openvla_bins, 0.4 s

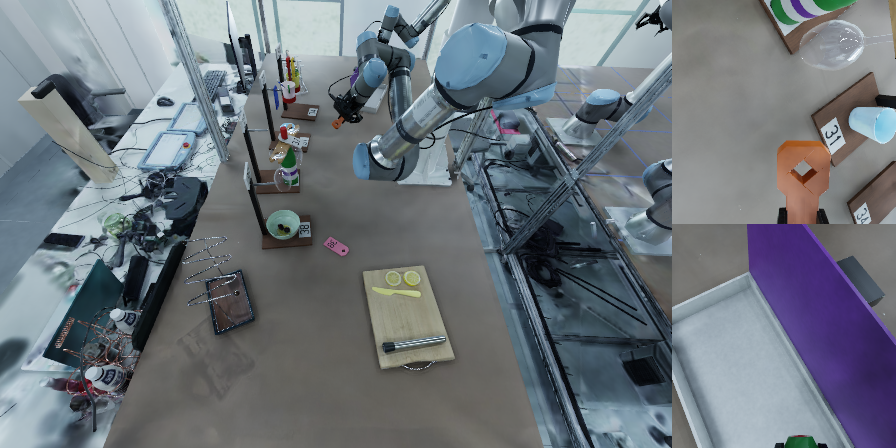R 226 -938 1761, -27 74 61, -67 -60 44, 24. L 27 -449 1228, -34 17 93, -72 -69 -13, 22. Camera 996, 2 -59 -80

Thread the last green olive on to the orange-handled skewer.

99 194 61 123 127 120 0 128 128 128 128 128 128 0
